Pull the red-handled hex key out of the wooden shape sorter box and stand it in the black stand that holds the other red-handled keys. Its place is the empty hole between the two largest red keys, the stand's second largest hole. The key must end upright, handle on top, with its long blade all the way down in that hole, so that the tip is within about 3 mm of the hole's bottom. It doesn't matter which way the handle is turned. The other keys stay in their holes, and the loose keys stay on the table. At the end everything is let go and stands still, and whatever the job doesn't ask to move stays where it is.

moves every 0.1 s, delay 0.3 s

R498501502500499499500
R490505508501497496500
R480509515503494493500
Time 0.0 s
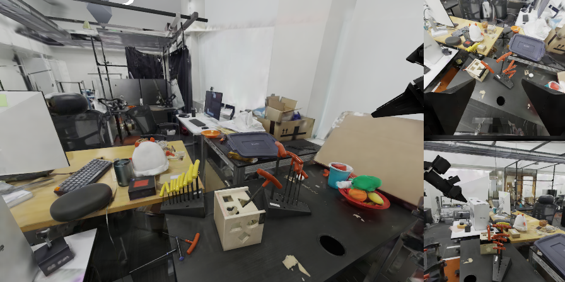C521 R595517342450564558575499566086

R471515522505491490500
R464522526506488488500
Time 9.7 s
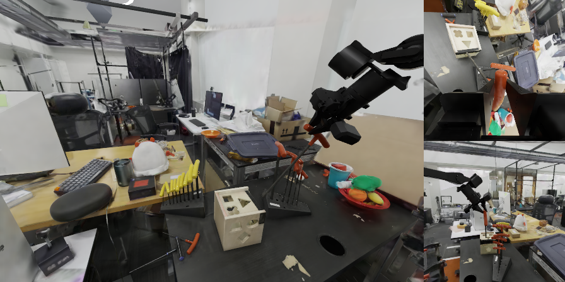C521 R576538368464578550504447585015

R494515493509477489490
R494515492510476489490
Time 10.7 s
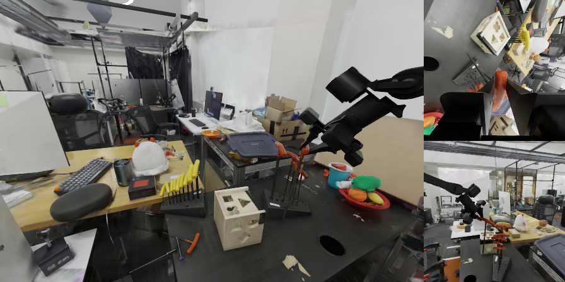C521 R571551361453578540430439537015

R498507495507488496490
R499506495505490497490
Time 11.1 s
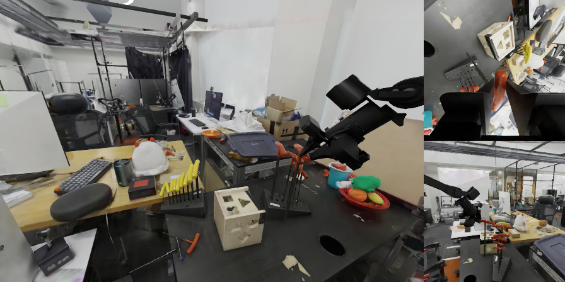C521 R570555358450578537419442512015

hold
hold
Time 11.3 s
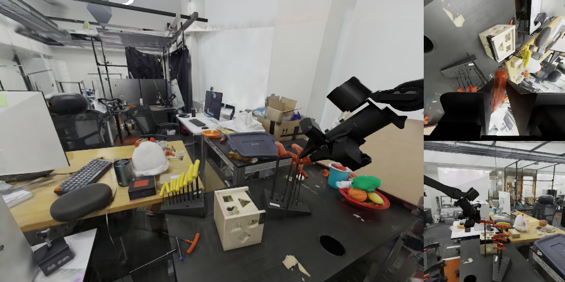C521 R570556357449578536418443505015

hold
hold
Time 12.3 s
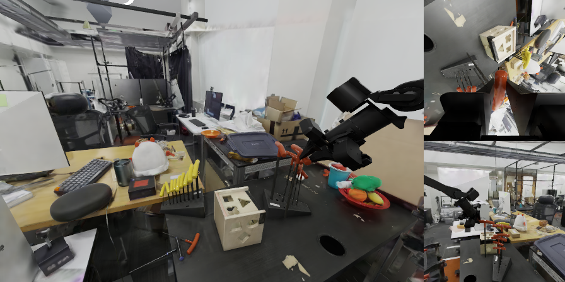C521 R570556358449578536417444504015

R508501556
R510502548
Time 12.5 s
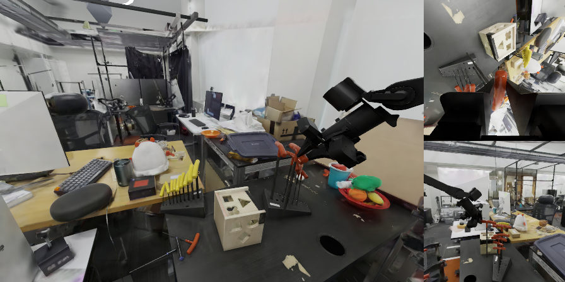C521 R570556363449578536418444505015

R509502531
R504501513
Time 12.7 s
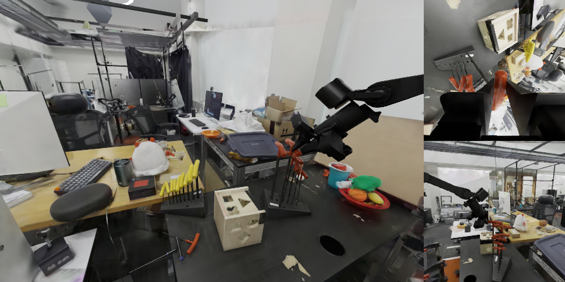C521 R571556377449578536418444505015

R500500503
hold
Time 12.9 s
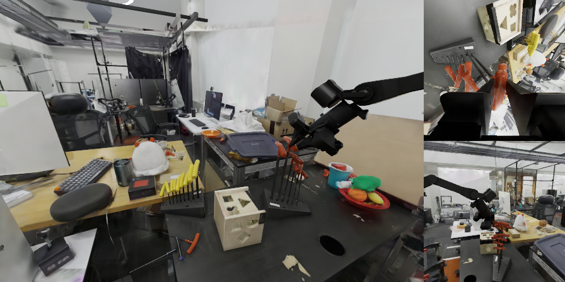C521 R574557385449578537418444505015

hold
hold
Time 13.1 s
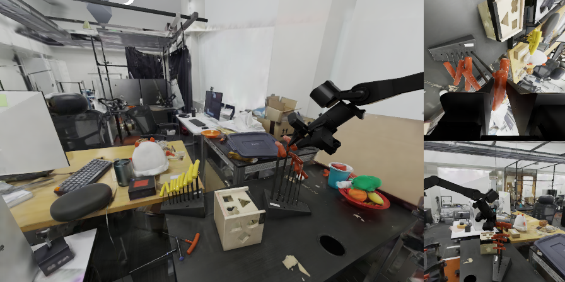C521 R574557385449578536418444505015

R500501500
R500503500
R499504500
R500505501
R500505501
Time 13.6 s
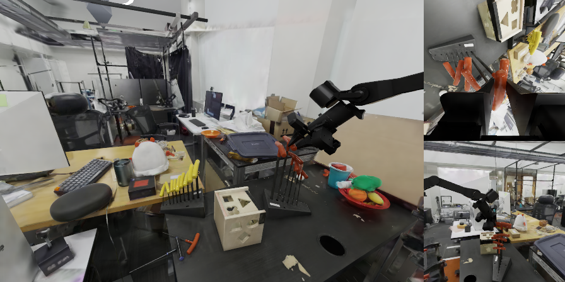C521 R574557385449578536418443505015

R500505501
R499504500
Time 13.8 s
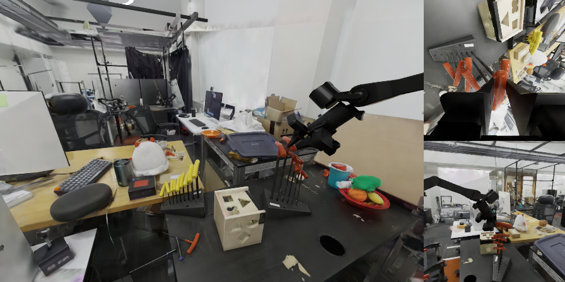C521 R574558385449578536418444505015

R500504499
R500505500
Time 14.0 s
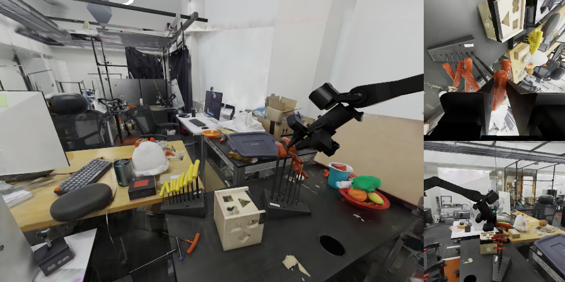C521 R574559386449578536418444505015

R500505500
R500502500
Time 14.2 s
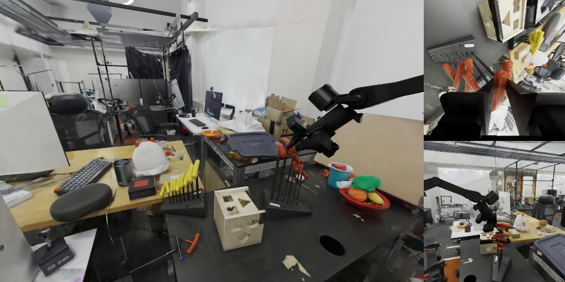C521 R574560386449578536418444505015

hold
hold
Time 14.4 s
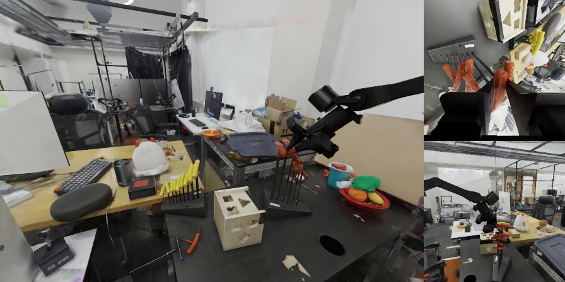C521 R574561386449578536418444505015

hold
R500502500
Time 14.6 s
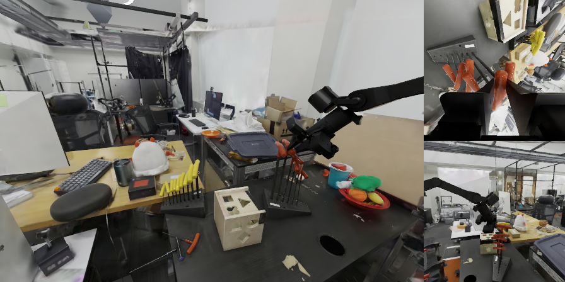C521 R574561385449578536418444505015

R500507500
R500507500
R500507500
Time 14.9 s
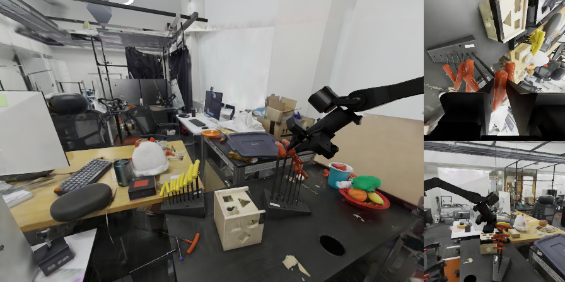C521 R574561385449578536418444505015

R500505500
R500505500
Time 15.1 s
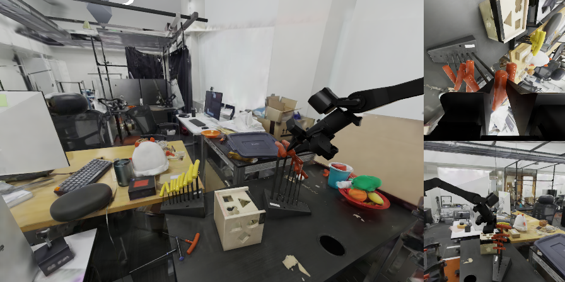C521 R574563385449578536418443505015

R500504500
R500504501
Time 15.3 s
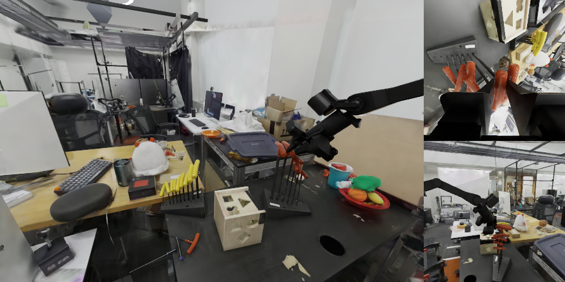C521 R574564385449578536418443505015

R500504501
R500505500
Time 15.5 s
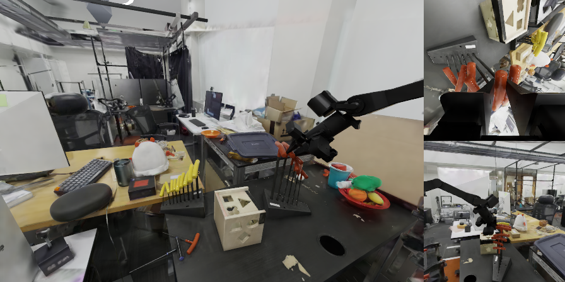C521 R574565385449578536418443505015

R500505500
R500506500
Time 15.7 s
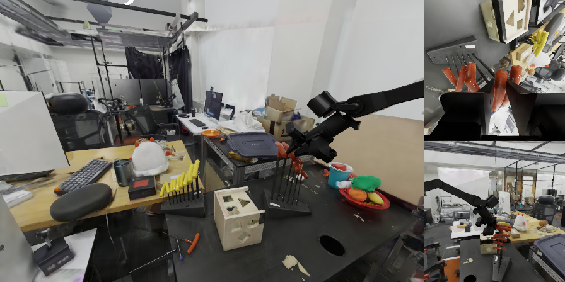C521 R573565385449578536418444505015

R500505500
R500505500
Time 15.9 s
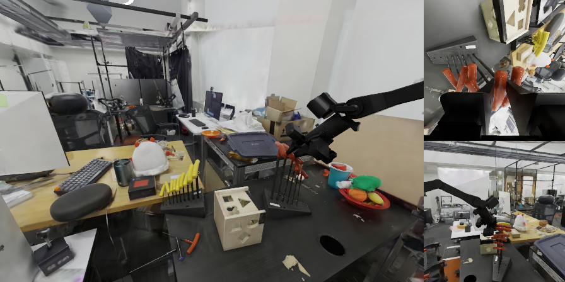C521 R573566385449578536418444505015

R500505500
R500503500
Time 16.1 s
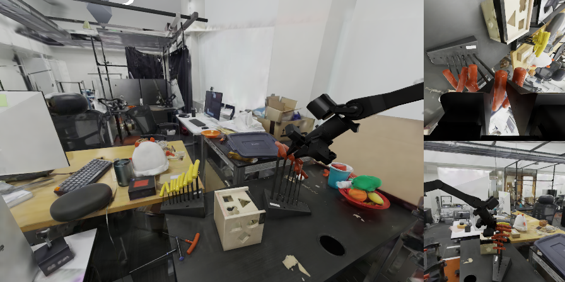C521 R573567385449578536418444505015

hold
hold
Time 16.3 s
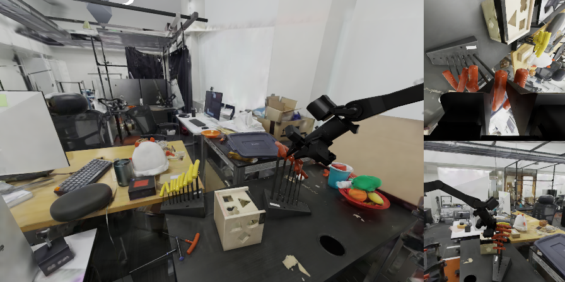C521 R573568385449578536418444505015

hold
R500500500500501500514
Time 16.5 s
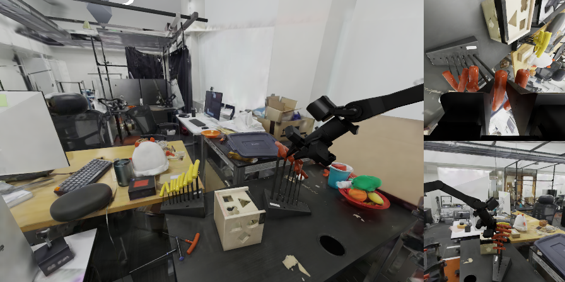C521 R573568385449578536418443505015

R500500500501501500513
R500501501501500500512
R501501500
hold
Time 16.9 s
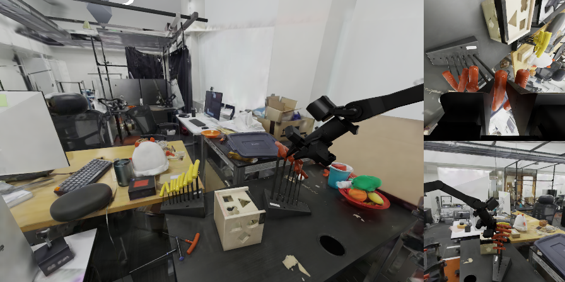C521 R573568385449578537418443505023

hold
hold
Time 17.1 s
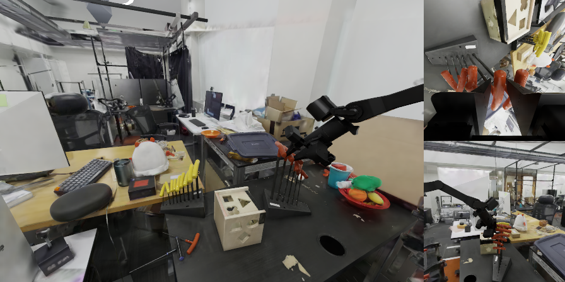C521 R573568386449577537418443504026

hold
R502495497
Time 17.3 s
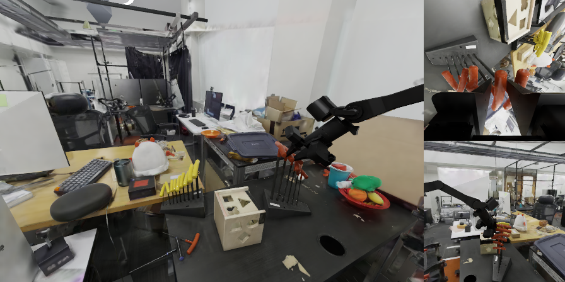C521 R573568386449577537418443505026

R506490496
R508488494
R508488494
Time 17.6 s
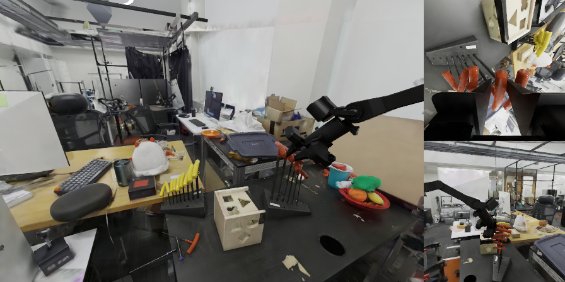C521 R573568385449577537418443505026

R507490494
R507489494
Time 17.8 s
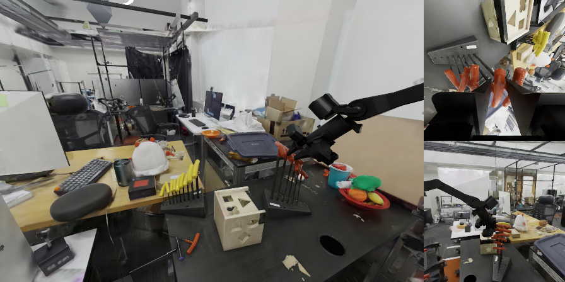C521 R575566385449577537418443505026

R507489494
R507489494
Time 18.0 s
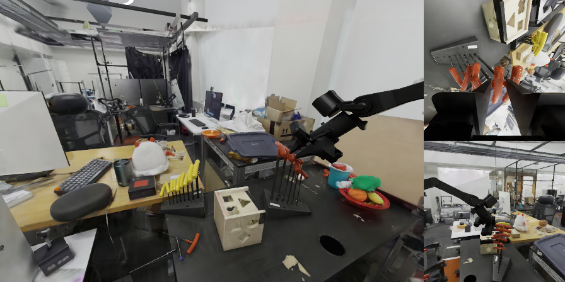C521 R577563383449577537418443505026

R508489494
R508489494
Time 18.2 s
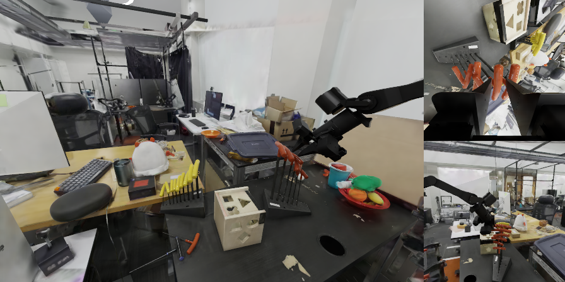C521 R578561382449577537418443505026

R508490494
R507489493
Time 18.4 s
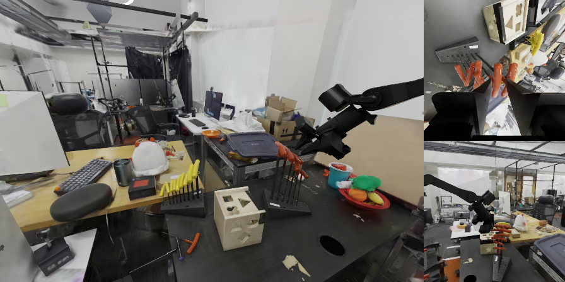C521 R579558381449577537418443505026

R507490494
R504495496
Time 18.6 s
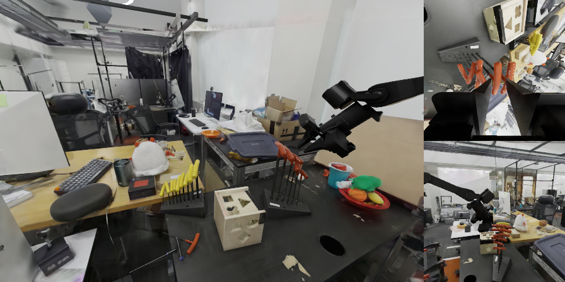C521 R581556380449577537418443505026

R501499499
hold
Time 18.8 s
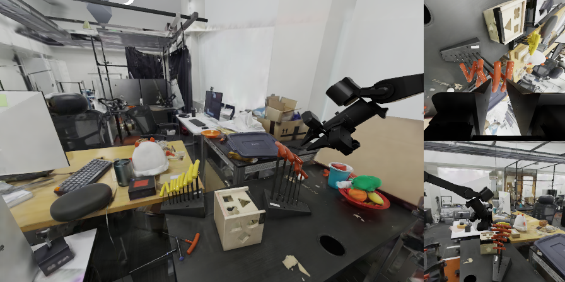C521 R582554379449577537418443505026

hold
hold
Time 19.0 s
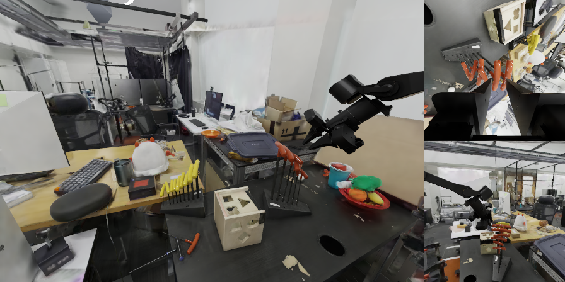C521 R583553379449577538418443505026

hold
hold
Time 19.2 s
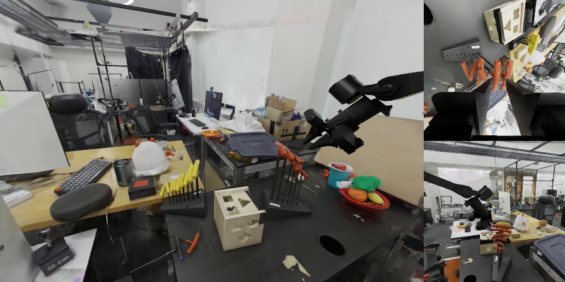C521 R583553379449577538418443505026

hold
hold
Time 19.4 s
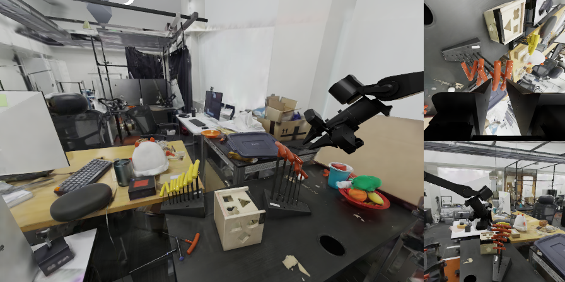C521 R583553379449577537418443505026

hold
hold
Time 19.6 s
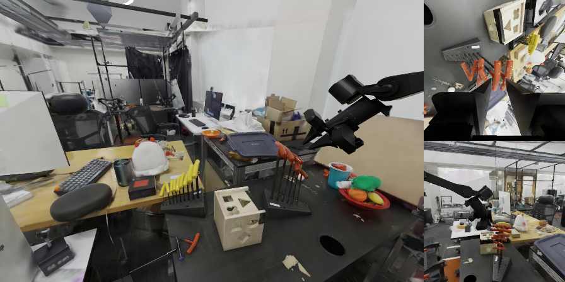C521 R583553379449577537418443505026

hold
hold
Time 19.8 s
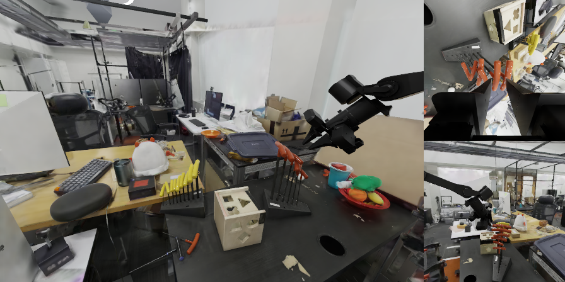C521 R583553379448577537418443505026

hold
hold
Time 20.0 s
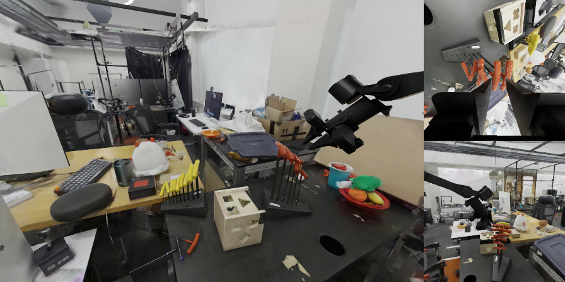C521 R583553379448577537418443505026

hold
hold
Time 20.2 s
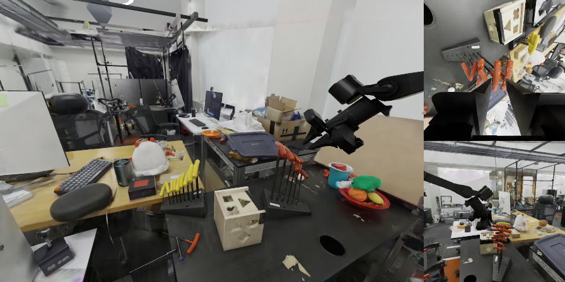C521 R583553379448577537418443505026

done
